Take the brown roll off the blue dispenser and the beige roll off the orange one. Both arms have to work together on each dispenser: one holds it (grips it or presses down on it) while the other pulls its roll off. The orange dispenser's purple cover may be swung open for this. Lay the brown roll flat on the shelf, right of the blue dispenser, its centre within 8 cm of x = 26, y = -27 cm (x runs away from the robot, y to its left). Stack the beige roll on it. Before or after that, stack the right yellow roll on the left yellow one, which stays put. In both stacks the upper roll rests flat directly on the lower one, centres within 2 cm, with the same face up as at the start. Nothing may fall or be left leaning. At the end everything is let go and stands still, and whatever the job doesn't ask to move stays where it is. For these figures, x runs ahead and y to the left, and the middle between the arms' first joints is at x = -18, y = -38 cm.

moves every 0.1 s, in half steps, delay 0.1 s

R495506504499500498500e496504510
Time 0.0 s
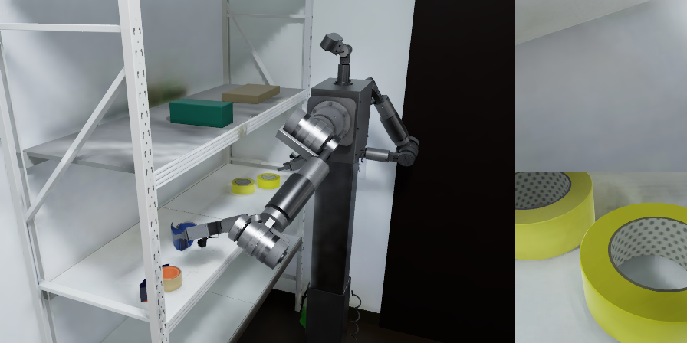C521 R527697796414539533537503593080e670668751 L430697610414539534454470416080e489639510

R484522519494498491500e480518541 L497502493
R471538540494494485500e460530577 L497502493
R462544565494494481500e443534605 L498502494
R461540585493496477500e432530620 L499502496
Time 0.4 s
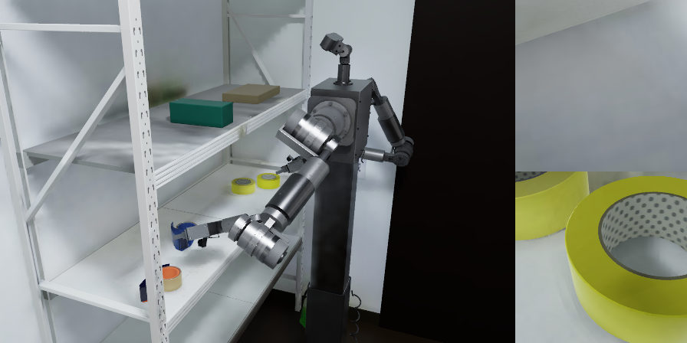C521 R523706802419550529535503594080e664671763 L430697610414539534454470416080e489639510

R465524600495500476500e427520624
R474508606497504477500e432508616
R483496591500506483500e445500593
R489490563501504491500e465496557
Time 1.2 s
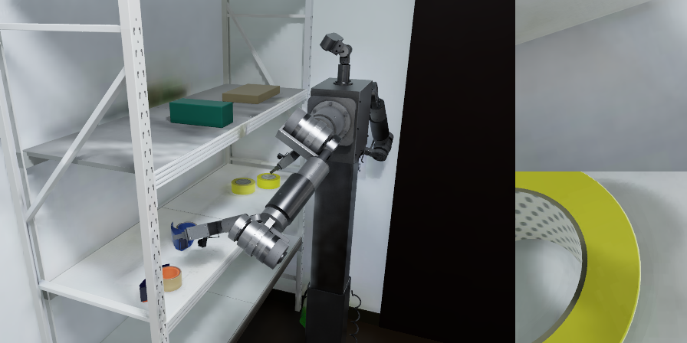C521 R519710823430566528537500593080e650674787 L430697610414539534454470416080e489639510

R499496503
R499498503
hold
R494506502500500500482
R493514503500500500482
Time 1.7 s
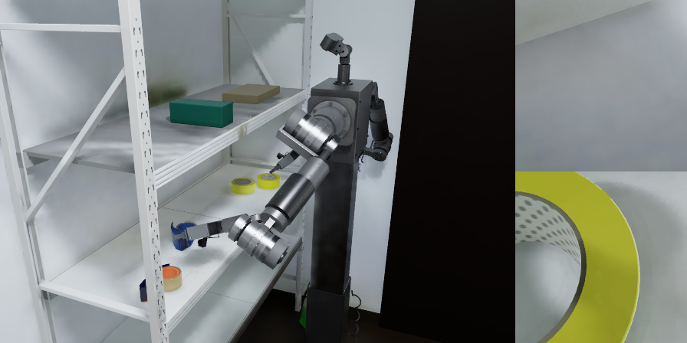C521 R518710824430566528537500593075e650674788 L430697610414539534454470416080e489639510

R491516504500500500493
R493514503
R493512503
R494512502
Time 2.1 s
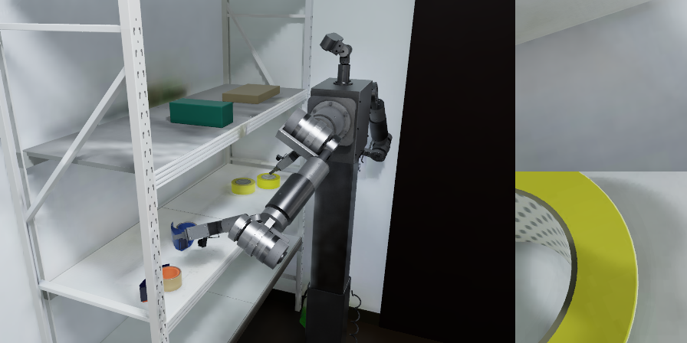C521 R517713825430566528537500593063e648675788 L430697610414539534454470416080e489639510

R494512500
R496510500
R496508501
R496508501
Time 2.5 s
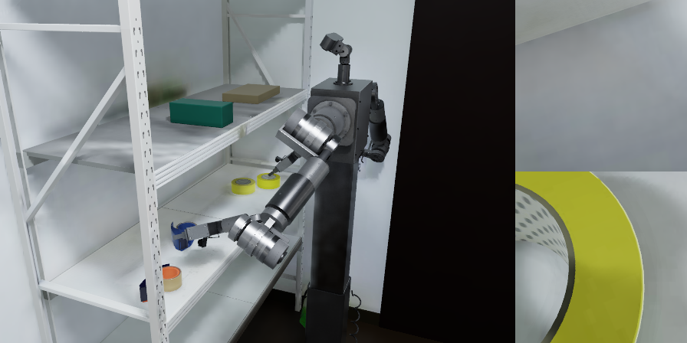C521 R516715825430566528537500593063e647676787 L430697610414539534454470416080e489639510

R498508501
R497506499
R498506501
R496506501
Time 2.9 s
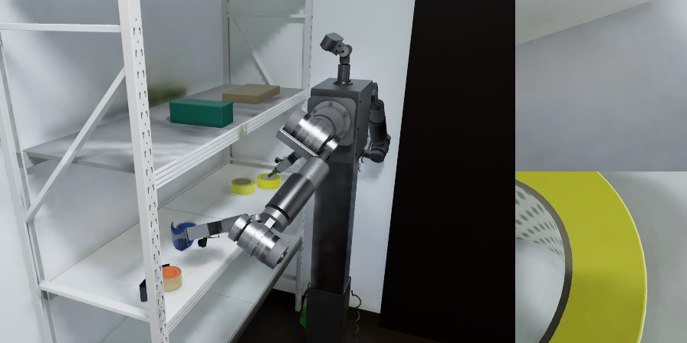C521 R515717825430566528537500593063e647676787 L430697610414539534454470416080e489639510

R498506501
R497506499
R497504499
R498504501
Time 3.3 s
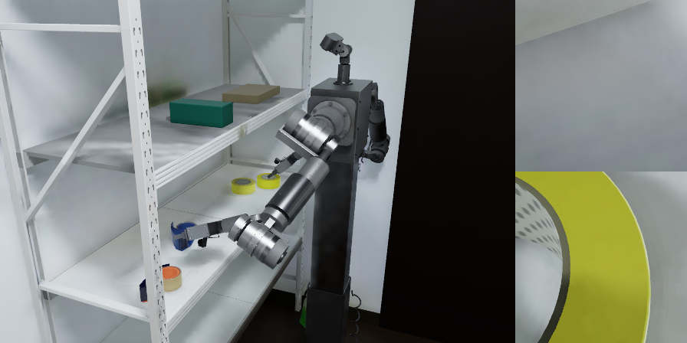C521 R515718825430566528537500593063e647676787 L430697610414539534454470416080e489639510

R498504501
R498504501
R498506501
R498506501
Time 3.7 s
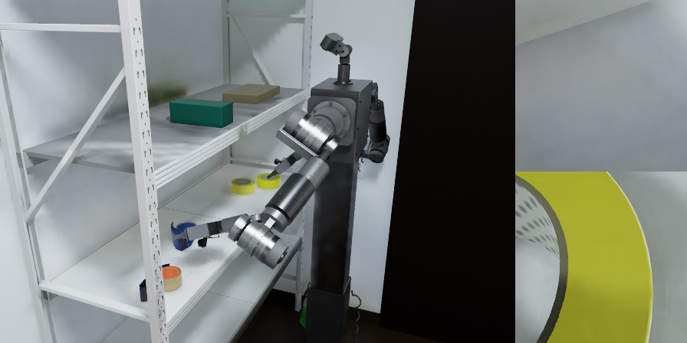C521 R515719826430566528537500593063e646676787 L430697610414539534454470416080e489639510

R497504499
R498504501
R498504501
hold
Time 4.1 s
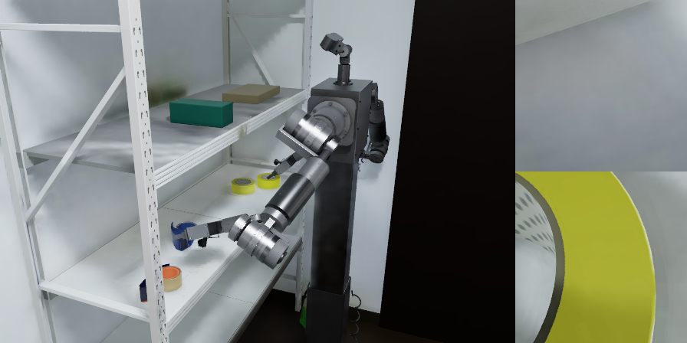C521 R514720826430566528537500593063e646677786 L430697610414539534454470416080e489639510

hold
hold
hold
R500500500500500500460
R500500500500500500460
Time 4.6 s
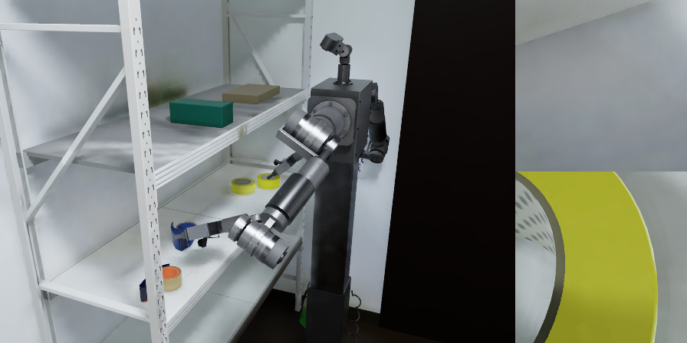C521 R514720826430566528537500593044e646677786 L430697610414539534454470416080e489639510

R500500500500500500460
R500500500500500500472
R500500500500500500474
R500500500500500500474
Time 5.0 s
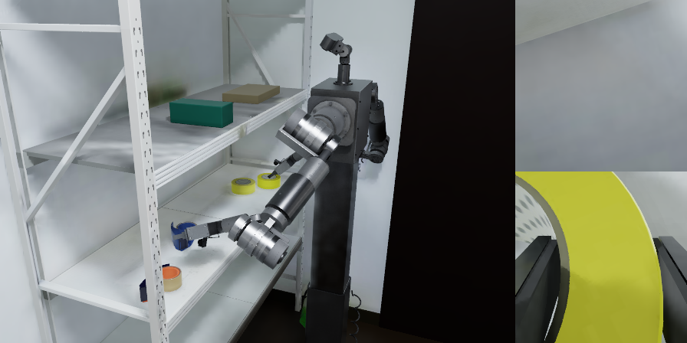C521 R514720826430566528537500593027e646677787 L430697610414539534454470416080e489639510

R500500500500500500474
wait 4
R500488500
R500476500
R500470500
R498468501
R498468501
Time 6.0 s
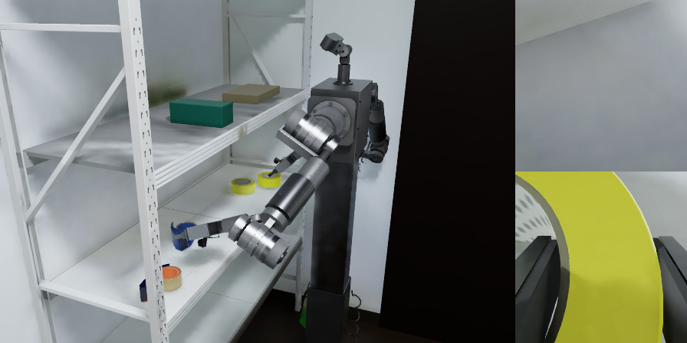C521 R515717825431567528536499593027e646676787 L430697610414539534454470416080e489639510

R499468503
R499480503
R499480503
R500476500
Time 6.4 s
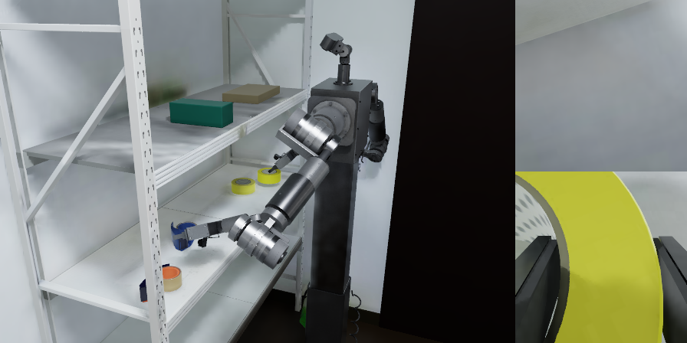C521 R515711825431567528536499593027e645676789 L430697610414539534454470416080e489639510

R498470501
R498468501
R498468501
R499468503
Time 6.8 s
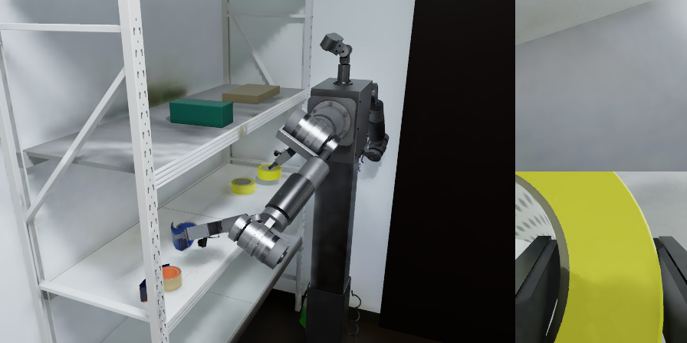C521 R515705825431567528536499593027e644676791 L430697610414539534454470416080e489639510

R499480503
R498492501
hold
hold
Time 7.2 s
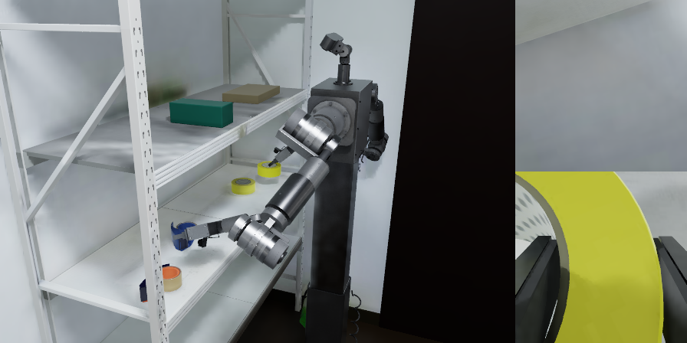C521 R514703825430566528536499593027e642676791 L430697610414539534454470416080e489639510

hold
R481504497e478512494
R433512479498492501490e426534478
R372510450498482501490e364552462
R330500422496476501490e325548452
R329480407497472503490e328530453
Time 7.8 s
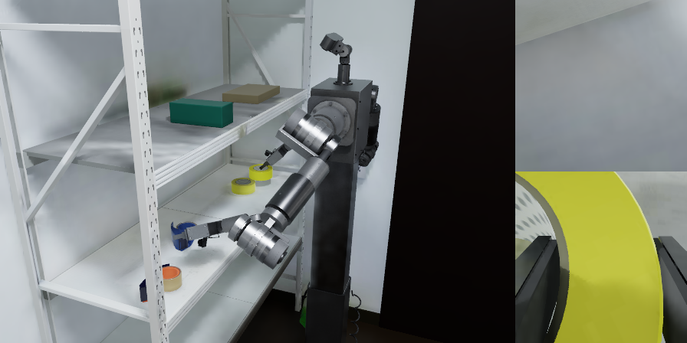C521 R494706817429568520526498597027e624682786 L430697610414539534454470416080e489639510

R378472426500480504490e381512466
R442480463500492504490e448502484
R485492491
hold
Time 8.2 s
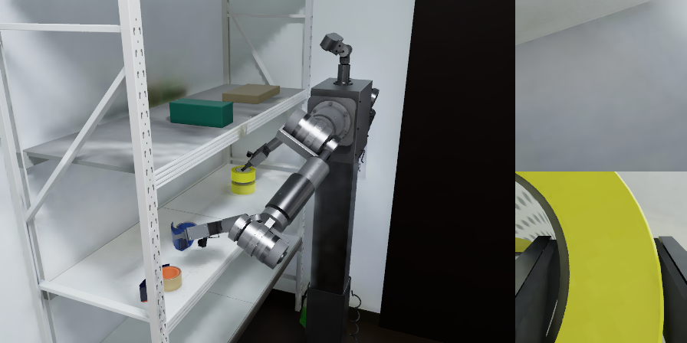C521 R478703807426566513517499599027e606685781 L430697610414539534454470416080e489639510

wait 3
R500506500
R499510498
R499512498
R499510498
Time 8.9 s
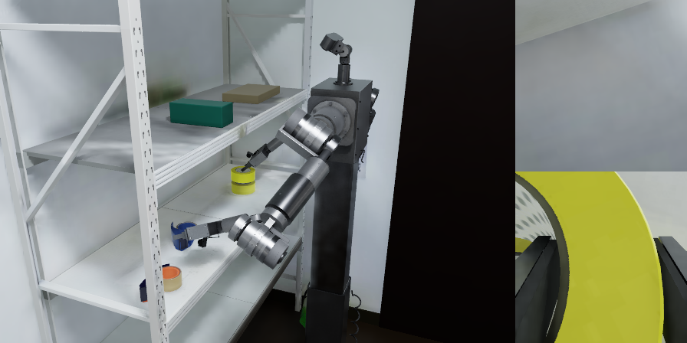C521 R478704808426566513517499599027e606685781 L430697610414539534454470416080e489639510

R501508497
R501508497
R499508498
R499506498
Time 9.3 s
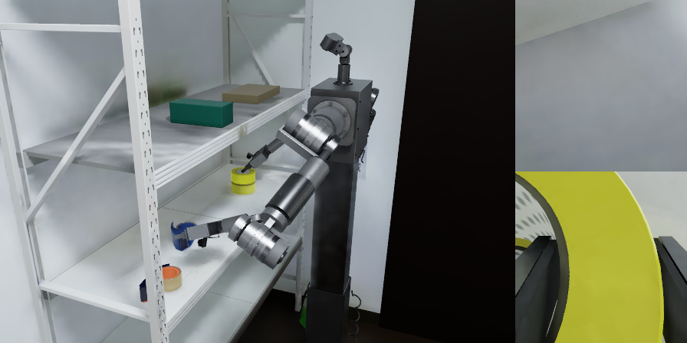C521 R478706808426566514517499599027e607685780 L430697610414539534454470416080e489639510

R499506498
R502506499
R501506497
R499504498
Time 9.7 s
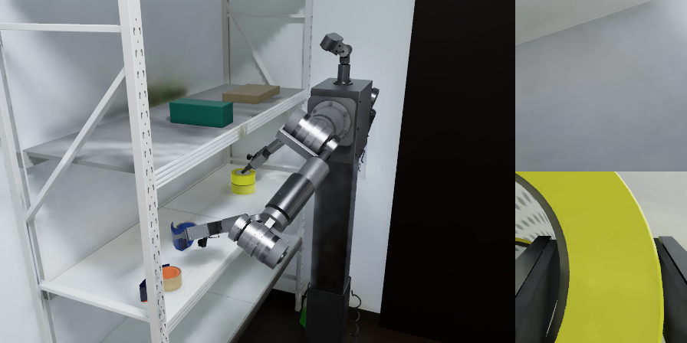C521 R478707808426566514517499598027e607686780 L430697610414539534454470416080e489639510

R499504498
R500506500
R499506498
R499506498
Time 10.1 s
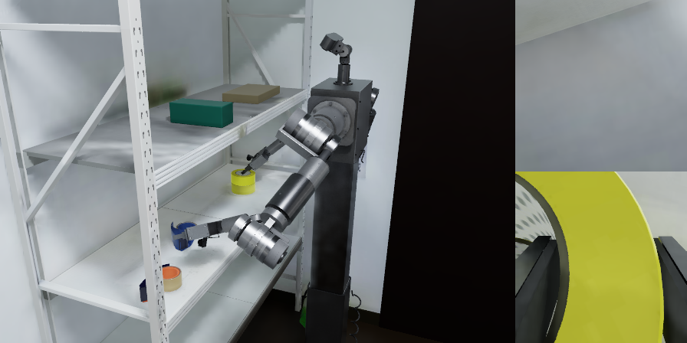C521 R478708807426566514517499598027e607686780 L430697610414539534454470416080e489639510

R501506497
R502506499
R500504500
hold
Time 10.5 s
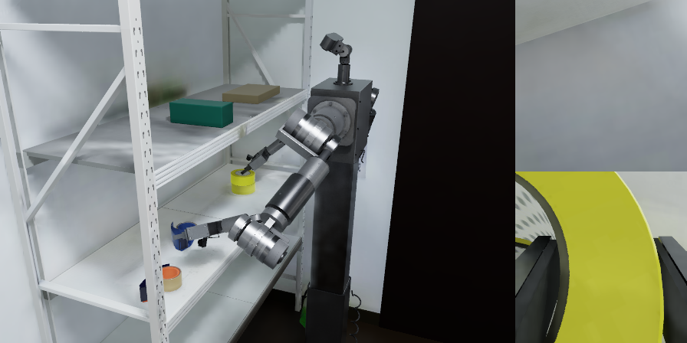C521 R477708807426566514517499598027e607686779 L430697610414539534454470416080e489639510

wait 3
R499500498500500500530
R499500498500500500530
R500500500500500500521
hold
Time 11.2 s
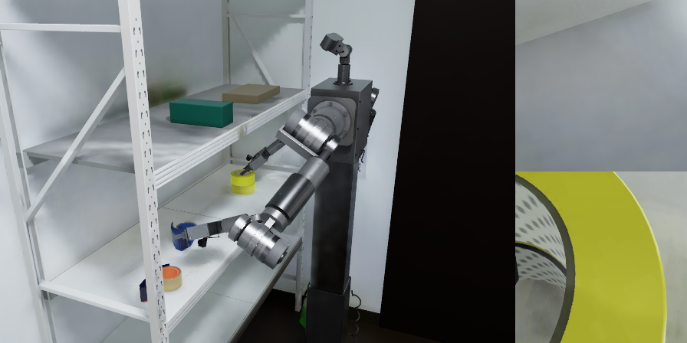C521 R477708807426566514517499598056e607686779 L430697610414539534454470416080e489639510

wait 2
R504488499
R506478498
R506472500
R506472500
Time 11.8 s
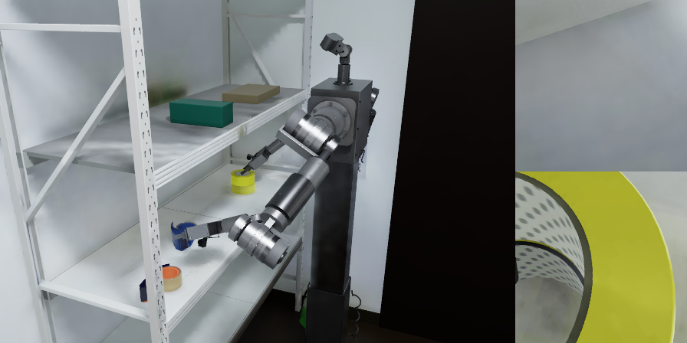C521 R478706806426566513517499599056e607686780 L430697610414539534454470416080e489639510

R507472501
R507472501
R506470500
R506472500
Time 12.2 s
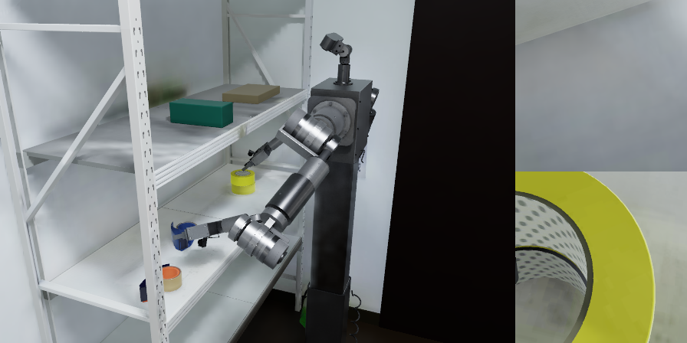C521 R480700806426566513517499599056e607685781 L430697610414539534454470416080e489639510

R503482501
R501494502
hold
hold
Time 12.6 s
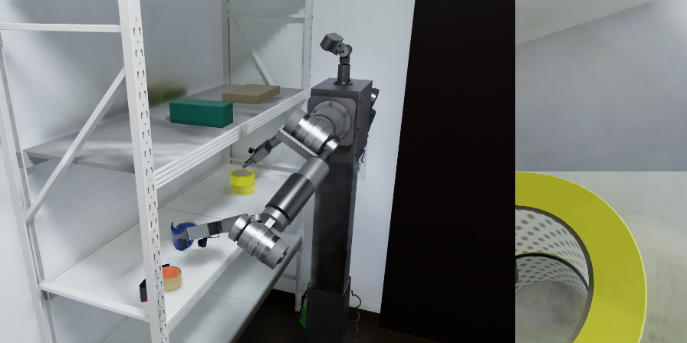C521 R480698806426566513517499599056e608686778 L430697610414539534454470416080e489639510

hold
R495498444502496506500e513508473
R490478314503484523500e545524408
R501440213500476539500e572526357
R514430251495480535500e565516372
R513464378493490516500e531504438
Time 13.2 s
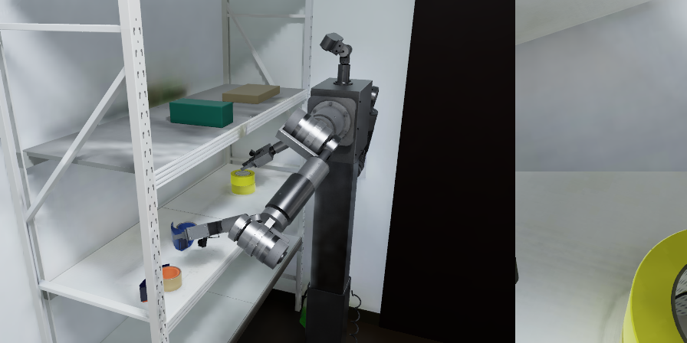C521 R479688769414550506507499600056e614689765 L430697610414539534454470416080e489639510

R506494472
hold
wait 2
R497504497e498500494
R491514489501502502500e501500487
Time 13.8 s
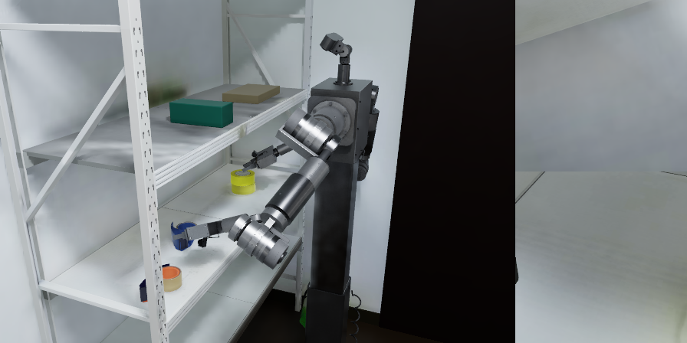C521 R480685760411546503504502600056e619689757 L430697610414539534454470416080e489639510

R486526476500502504500e507500475
R481538458498500505500e514500464
R479548444499500507500e517498456
R480552424500500511500e521496451
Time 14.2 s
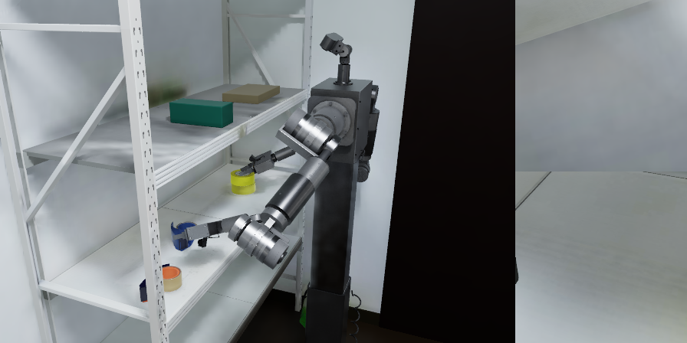C521 R476691753409541505506501600056e621689751 L430697610414539534454470416080e489639510

R487556404500496511500e525494445
R493556386501492513500e525492440
R500550373502492514500e525490440
R510542358502488514500e525488440
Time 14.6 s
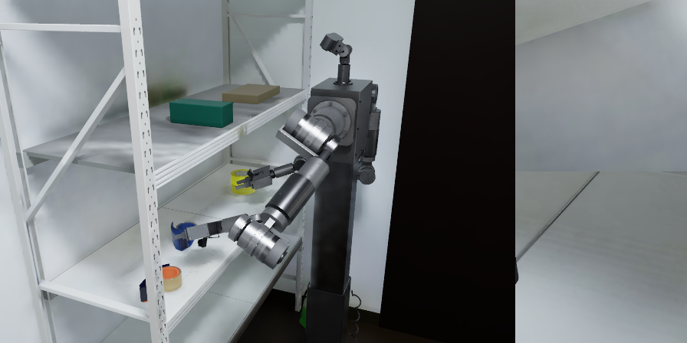C521 R473701732405531502502500600056e625687741 L430697610414539534454470416080e489639510

R517528351500484515500e524486443
R523520355500484515500e522484448
R528512366500484515500e519486456
R528504383498486512500e515486464
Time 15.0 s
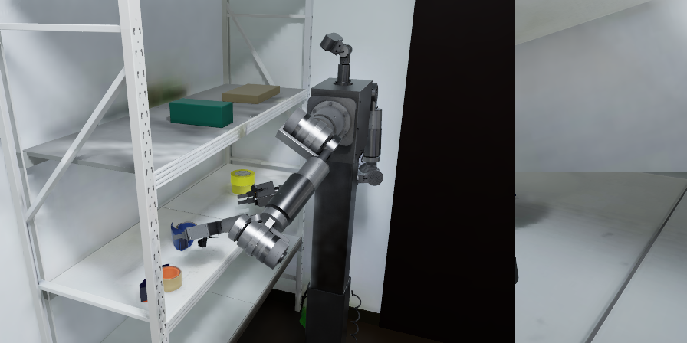C521 R477705703402518491491499600056e630685731 L430697610414539534454470416080e489639510

R524502410497490508500e512490471
R517500446498494505500e507494484
R508500477e503498492
R502500495
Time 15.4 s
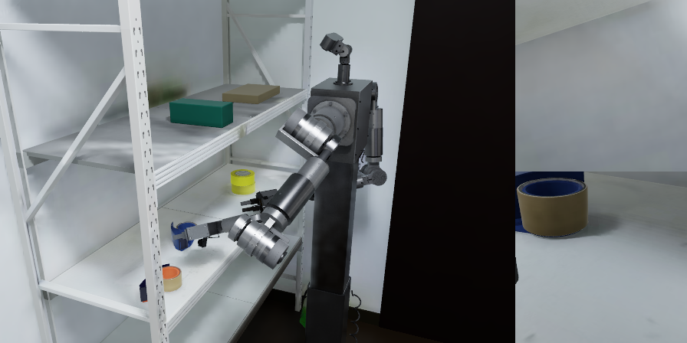C521 R481705691402514486486499599056e632683727 L430697610414539534454470416080e489639510

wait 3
L501500502e500502500
L503500507506500498500e501504502
L504500516512498497500e500510506
L505500524516496496500e500516511
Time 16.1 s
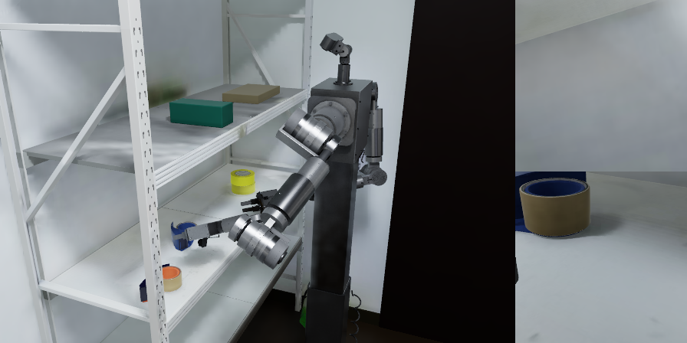C521 R481705690402514486486499599056e632683726 L430697611415539535454474415080e489640510

L507500534521496494500e502520514
L510500541527496491500e504524516
L512500547530496490500e505528517
L513498553535494486500e508532520
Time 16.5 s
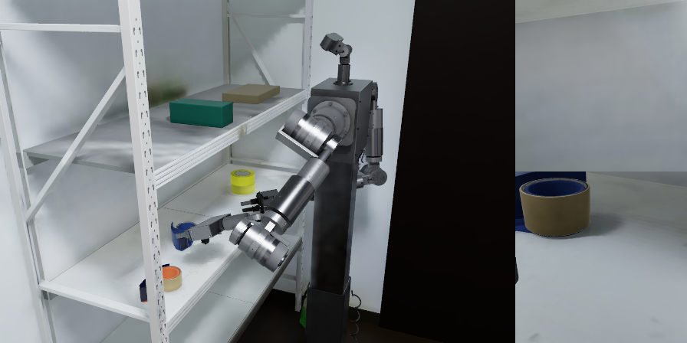C521 R481705690402514486486499599056e632683726 L432696619415537539456494410080e490645513

L514498557539494484500e510536524
L515496559543492483500e510538526
L518496560545492482500e514542529
L520494565548492481500e517544532
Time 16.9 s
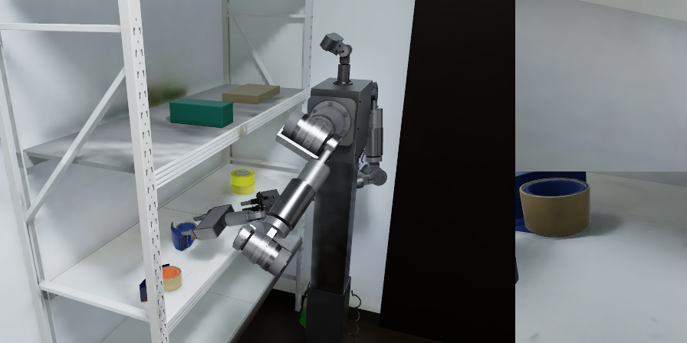C521 R481705690402514486486499599056e632683726 L434695631418534545463528411080e492652518

L520494565549490478500e521546535
L519492563552488475500e524548538
L519490563553488472500e528548538
L518490562555488471500e531548539
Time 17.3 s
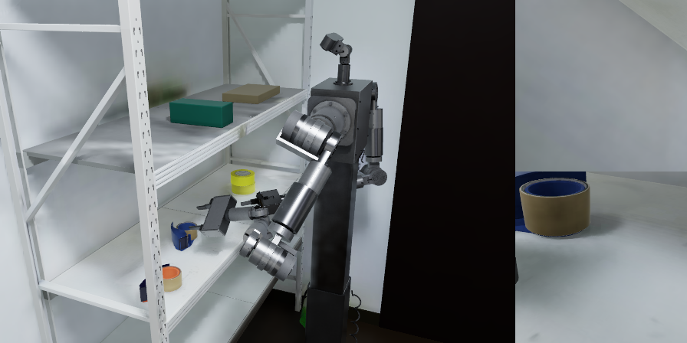C521 R481705690402514486486499599056e632683726 L438693644420531551479565427080e497661525

L519490559557486470500e534548542
L519492557556484469500e538548545
L517492553557484466500e542546546
L516492550557484466500e546544544
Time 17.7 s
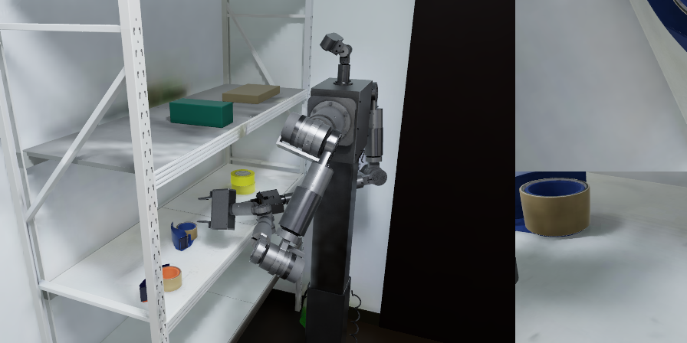C521 R481705690402514486486499599056e632683726 L441691654420527554501590456080e503669533

L514492546556484467500e550542544
L513494542555484465500e553538546
L511496537557482464500e553536546
L511498532555482465500e555532545
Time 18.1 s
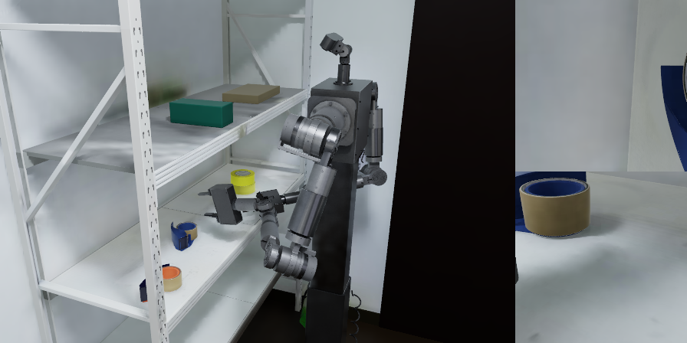C521 R481705690402514486486499599056e632683726 L443688664420524555531595504080e514678543

L509502529552482464500e557530544
L508504525552480464500e557526544
L506506521550480465500e557522544
L507508519547482468500e558518541
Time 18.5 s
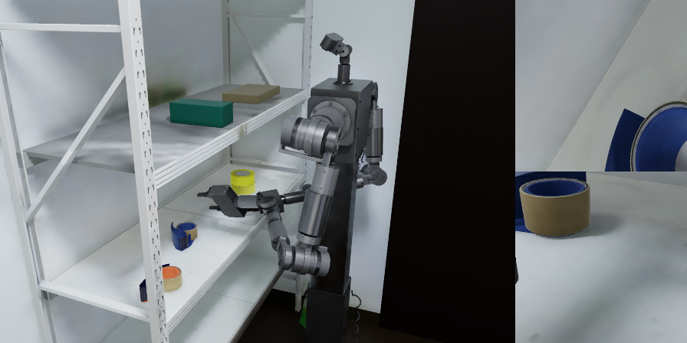C521 R481705690402514486486499599056e632683726 L444689669419524553551574544080e525684551

L506510515546482469500e556516538
L506514510541482468500e554512537
L506514509540482471500e551510535
L507516508538484472500e550508534
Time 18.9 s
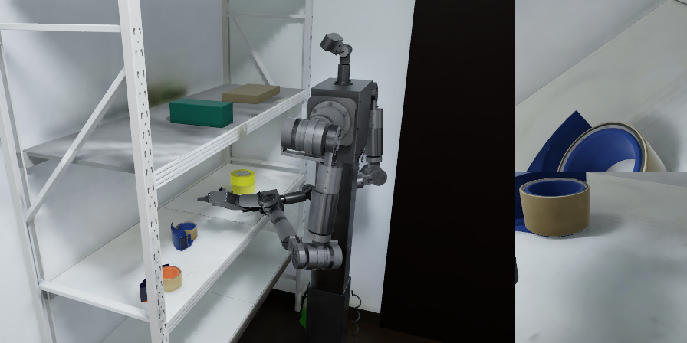C521 R481705690402514486486499599056e632683726 L445690672418525551556543571080e536686559

L507518506533486474500e545504531
L506516504530486477500e542504528
L506514504527486481500e536502526
L505514502523488482500e531500524
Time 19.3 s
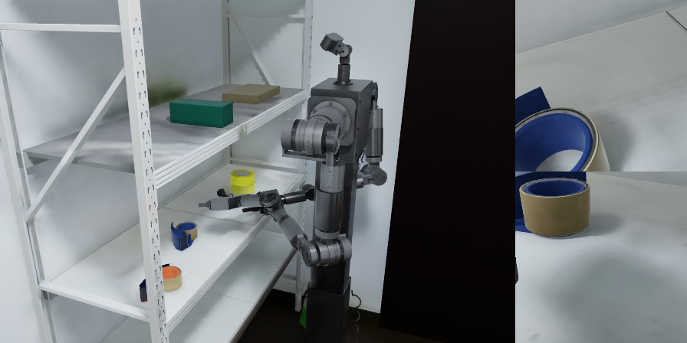C521 R481705690402514486486499599056e632683726 L446693672417528548554515583080e544687564

L505512502520490485500e527500519
L504510500514492488500e521500515
L504510500510494492500e515500511
L503504501507496495500e509500507
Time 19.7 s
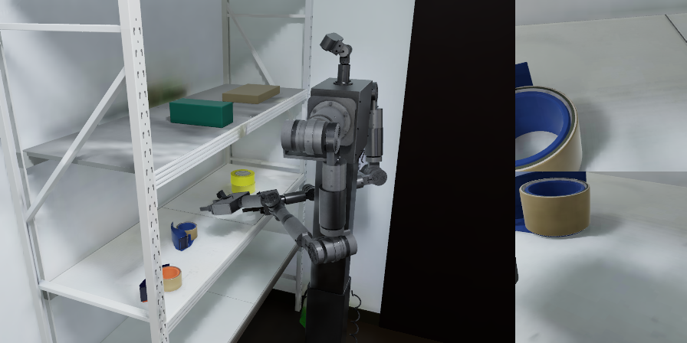C521 R481705690402514486486499599056e632683726 L446695673417530547549501587080e548687567

Le503500503
hold
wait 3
L496506495499496498500e500500504
L485522480498484494500e500502517
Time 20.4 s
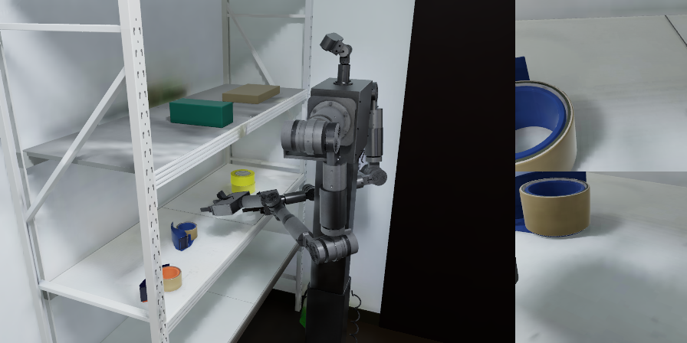C521 R481705690402514486486499599056e632683726 L446696672417531546548499588080e549687570

L476538462496470491500e501502534
L475544450497458488500e502500549
L479540444498452490500e502500558
L488532442497452493500e502498558
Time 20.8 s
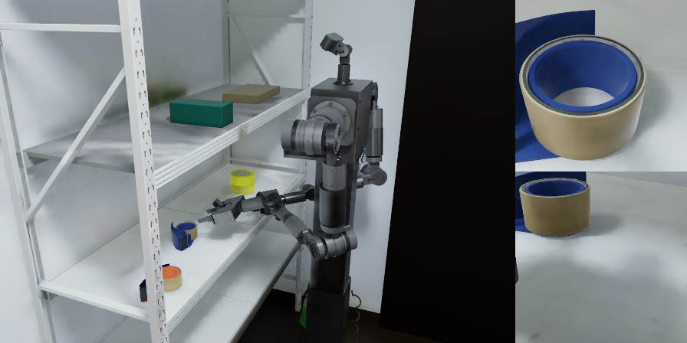C521 R481705690402514486486499599056e632683726 L442704663410538523525499597080e549687575

L498522447499456496500e502496553
L503512460499466498500e502496542
L504506479500480500500e502496527
L501500493500492500500e501498513
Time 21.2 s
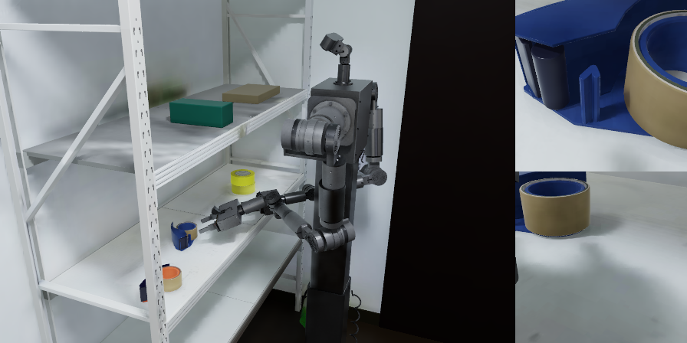C521 R481705690402514486486499599056e632683726 L441709652409540496495499600081e550687585

hold
hold
hold
hold
R496502501500500500524 L496512500500500500460
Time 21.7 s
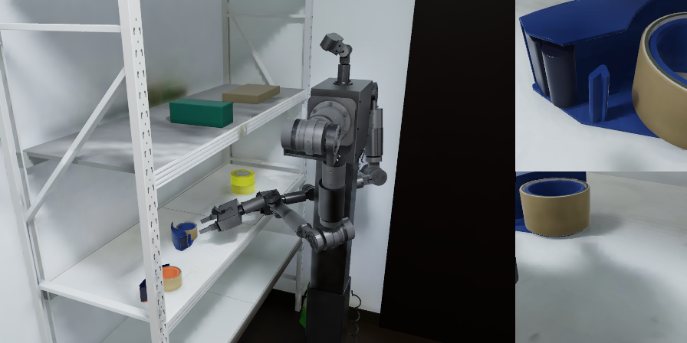C521 R481705690402514486486499599056e632683726 L441709652409540495494499600081e549687586

R494502500500500500524 L488522498500500500460
R493502499500500500507 L486524497500500500465e463506483
R493500499 L486524497500500500482e457506479
R496500500 L487512499499502503492
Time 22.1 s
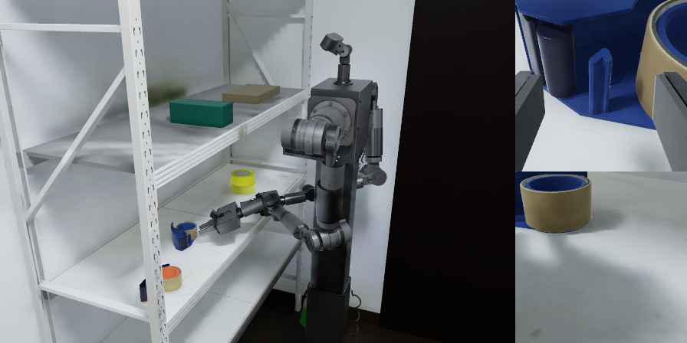C521 R480706690402514486486499599080e631683726 L439714651409541495494498600031e546687585

R496500500 L486512497
R496502500 L484516498
R496502500 L484516498e468502491
R496502500 L487512499e465502488
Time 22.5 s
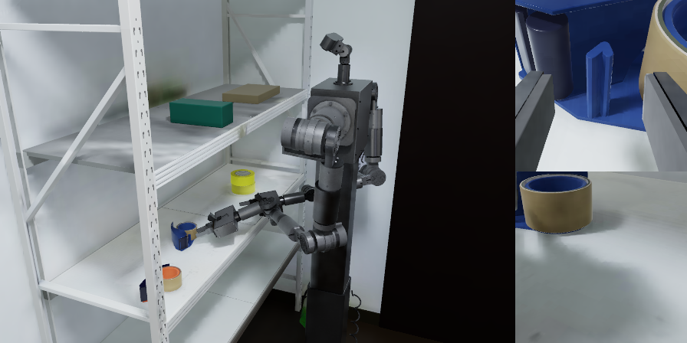C521 R479706690402515486486499599080e630683726 L437717651409541495494498600029e541687583

R496502500 L485508500
R496500500 L487510499
L491508499
R496500501 L491506499
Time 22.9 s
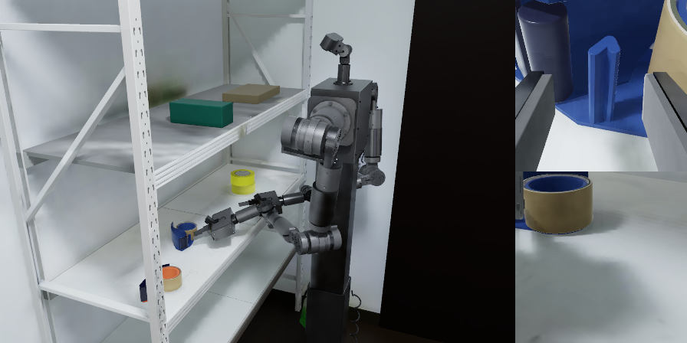C521 R479706689402514486486499599080e629683726 L434719651409540495494499600029e536687582

L491506499e477500492
R498502501 L490504497e475500491
R497500499 L488502498
L491504499
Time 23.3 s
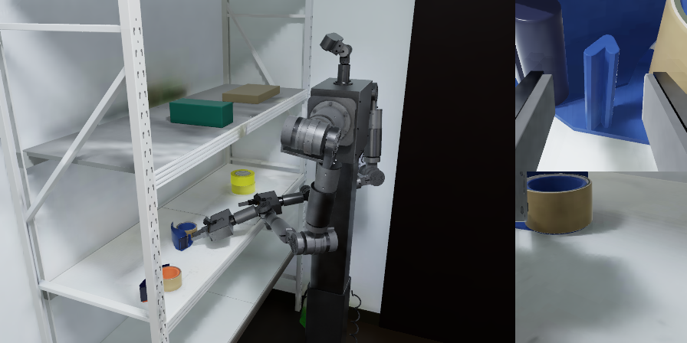C521 R478707689402514486486499599080e629684726 L433720651409541495494499600029e534687581

R498500501 L494504500
R498502501 L494502500
L493502499
L493502499e482498492
